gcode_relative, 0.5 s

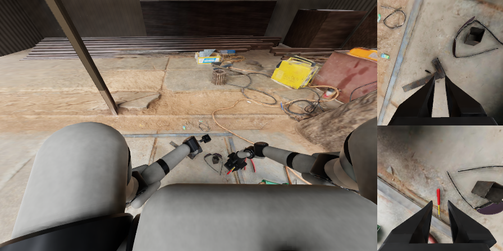R 399 -209 42, -17 23 -96, 80 60 0, 32. L 495 13 109, 34 -22 -92, -86 -46 -21, 22. Base. Camera 63 58 776, 70 1 -72, 1 -100 0

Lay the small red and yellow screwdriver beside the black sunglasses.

T1 G91 G1 X0.1 Y-1.5 Z-0.2 A0.0 B0.0 C-0.1 S31.7
T2 G91 G1 X1.7 Y32.2 Z3.7 A0.7 B0.4 C0.6 S22.1
